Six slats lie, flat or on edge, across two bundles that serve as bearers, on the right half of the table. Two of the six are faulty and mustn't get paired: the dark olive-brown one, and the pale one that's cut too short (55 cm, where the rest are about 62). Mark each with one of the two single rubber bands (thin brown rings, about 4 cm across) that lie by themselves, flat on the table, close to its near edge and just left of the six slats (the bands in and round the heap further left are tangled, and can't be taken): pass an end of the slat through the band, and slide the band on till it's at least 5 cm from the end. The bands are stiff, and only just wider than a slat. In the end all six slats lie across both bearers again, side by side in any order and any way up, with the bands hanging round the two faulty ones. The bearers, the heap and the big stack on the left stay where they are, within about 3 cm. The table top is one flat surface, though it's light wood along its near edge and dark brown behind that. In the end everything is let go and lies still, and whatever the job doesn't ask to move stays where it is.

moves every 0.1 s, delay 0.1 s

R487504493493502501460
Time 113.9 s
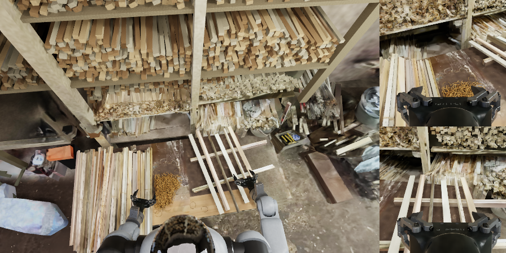C561 R585822348479558579596500526103e598759202 L443822320512559580598504482102e414744177

R475509486486503503460
R474502491490501503460
R476502492491502502478
R472508486488503502490e525489513
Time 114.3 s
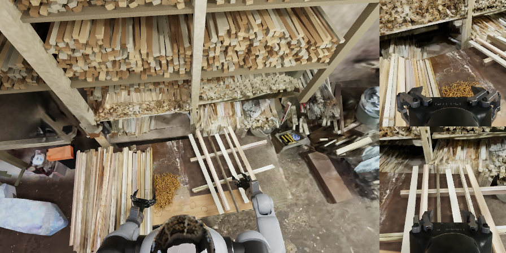C561 R578825344480569569597506522059e599759203 L443822320512559580598504482102e414744177

R469506488489502503500e548475520
R474509485488501500500
R470512483488502500500
R468512483488501500500
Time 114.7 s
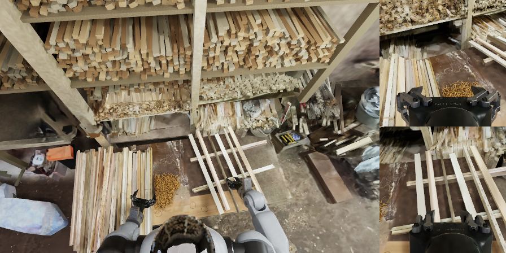C561 R568829338482579558598513514053e611753211 L443822320512559580598504482102e414744177

R468512484488502500500e523490538
R470511485489502500500
R468512484489502501500
R468513485488503501500e498510532
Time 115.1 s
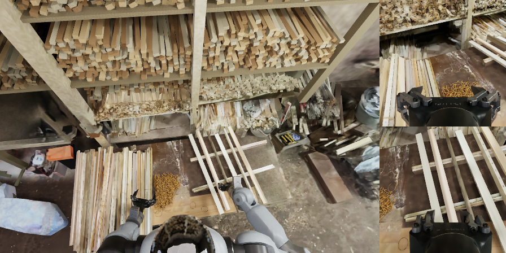C561 R556835331483588544599515507053e618751225 L443822320512559580598504482102e414744177

R468514486488503500500e493514532
R469515487489504499500
R480510492494502500500
R479511491493502501500e493508520
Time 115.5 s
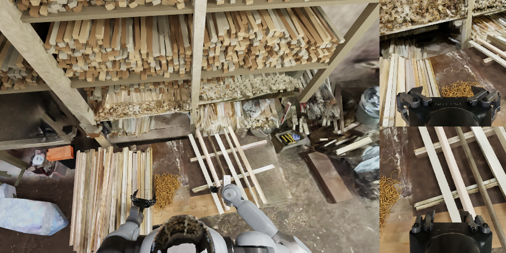C561 R543840325485594529599516499053e614758236 L443822320512559580598504482102e414744177

R478515487489504499500e489511526
R471517486488504499500
R470519487488505499500
R472521486488505499500e477515527
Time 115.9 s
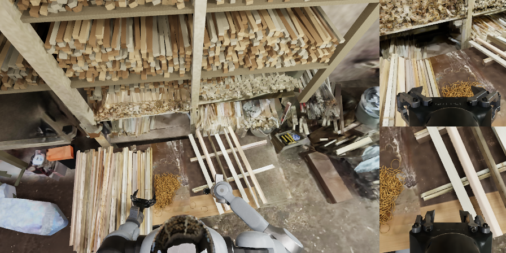C561 R535846319487598516599514492053e608763243 L443822320512559580598504482102e414744177

R473519487489505499500e483509531
R478521489488505497500
R476523488487505497500
R479521490489505498500e480506528
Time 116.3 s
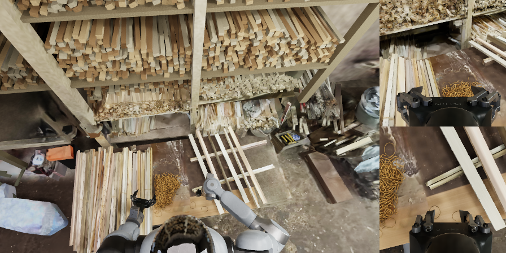C561 R523855313491600497598509481053e597769254 L443822320512559580598504482102e414744177

R481523490488505497500e481503533
R486525492487505495500
R486521493489504496500
R492520495495503498500e491498520
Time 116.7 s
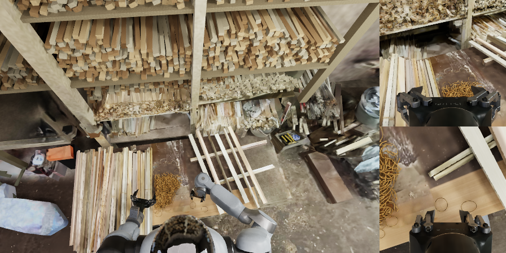C561 R517863309494598483597502475053e590771263 L443822320512559580598504482102e414744177

R495520497e502493518
R501518498
R499514498
R497511498e501494513
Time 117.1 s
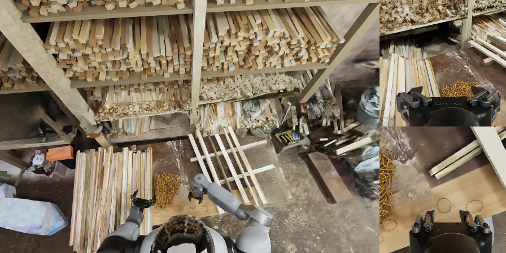C561 R514870308494598480596500473053e587770269 L443822320512559580598504482102e414744177

R498510498e504492516
R502509501
R501508499
R498507499
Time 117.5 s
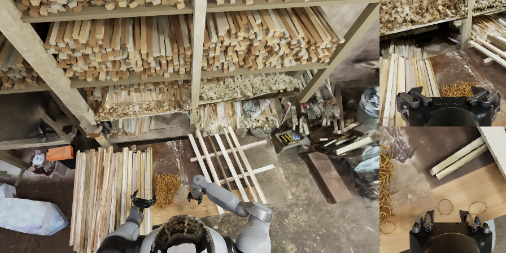C561 R513874307494598480596500473053e587769273 L443822320512559580598504482102e414744177

R498508499e500495511
R499505498e502494510
R503502501
R502501501
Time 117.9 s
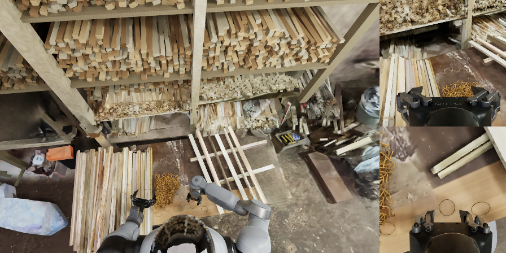C561 R512875307494598480596500473053e587768275 L443822320512559580598504482102e414744177

hold
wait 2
R500504498500498500500
R499508496
R499507496500498500500
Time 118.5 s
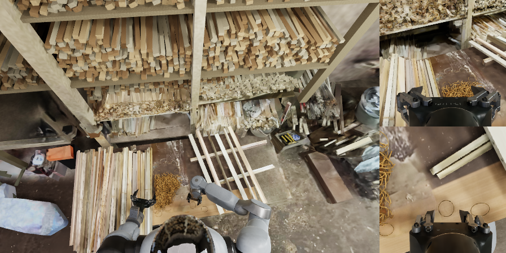C561 R512877307495598480597500474053e587768276 L443822320512559580598504482102e414744177

R499506496e499497507
R500507498500498500500e499496509
R502508500
R501506499
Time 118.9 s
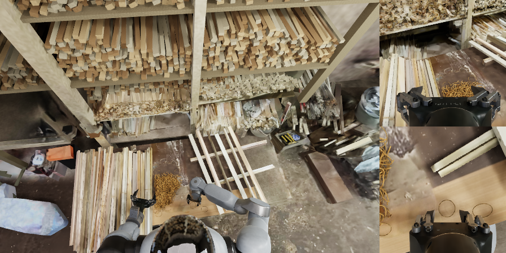C561 R512879306495598480597500476053e587767277 L443822320512559580598504482102e414744177

R500505499
R500505499
R500504499e499498506
R500502498e500497506
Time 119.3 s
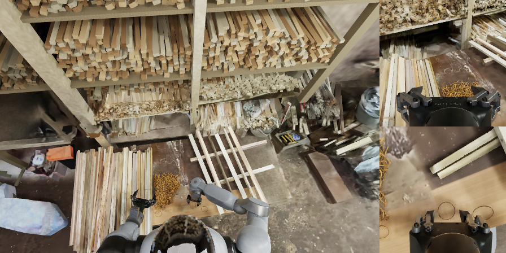C561 R512881306495598480597500476053e586767278 L443822320512559580598504482102e414744177

hold
hold
hold
hold
R501501500
R501502500
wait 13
R501502500500499500480
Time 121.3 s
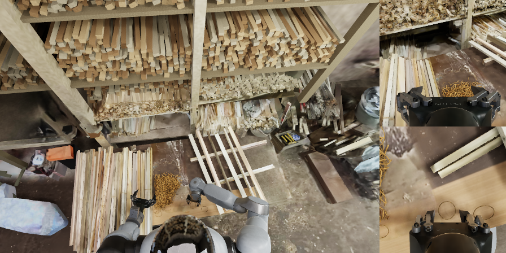C561 R512881305495598480597500476053e586766279 L443822320512559580598504482102e414744177

R501502500500499500480
R500501500500500500484
R500499498500500500494
R500499499500500500495
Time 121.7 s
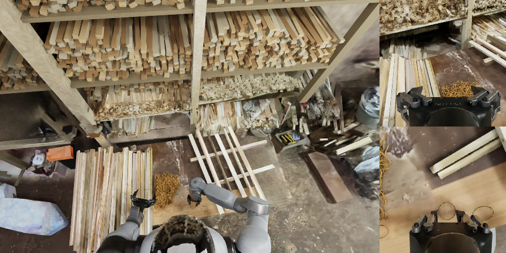C561 R512881306495598480597500477038e586766279 L443822320512559580598504482102e414744177

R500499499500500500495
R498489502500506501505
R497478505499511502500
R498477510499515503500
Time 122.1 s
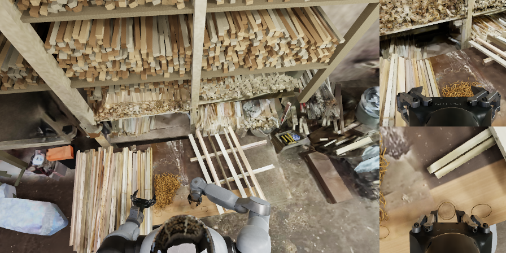C561 R513879306494598480596500471038e588766278 L443822320512559580598504482102e414744177

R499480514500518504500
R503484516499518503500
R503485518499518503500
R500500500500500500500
